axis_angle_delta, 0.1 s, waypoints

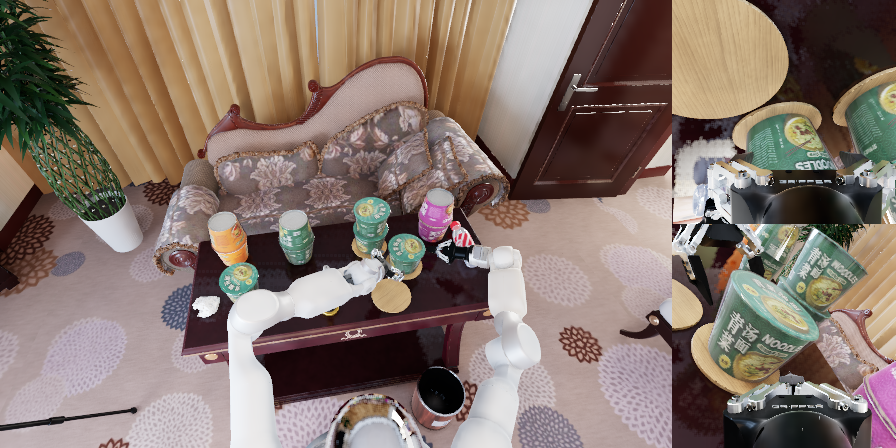R 750 -332 57, 53 77 -35, 77 -26 58, 0. L 692 -203 67, 62 -52 -59, 75 62 25, 102. Camera -86 43 1111, 69 -3 -72, -8 -100 -3

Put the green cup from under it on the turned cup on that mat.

right position: 0.5 -1.2 2.0; rotation: -0.58 -0.17 -0.79 3.3
left position: -1.9 4.8 4.9; rotation: -0.36 0.56 0.75 13.6; gripper: 10.3
